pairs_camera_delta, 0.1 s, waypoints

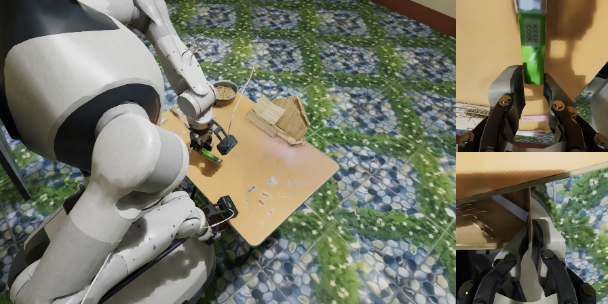R -51 268 965, 29 44 85, 46 72 -53, 2. L -90 -4 1053, 0 62 78, -59 63 -51, 20. Camera 859, 0 -62 -78

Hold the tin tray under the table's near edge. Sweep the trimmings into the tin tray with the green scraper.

R: position x=+0 y=+0 z=-1 rotation rx=-0.2 ry=-0.5 rz=+0.0 grip=-2 | L: position x=-1 y=-10 z=+7 rotation rx=+0.0 ry=-0.8 rz=-1.1 grip=-20
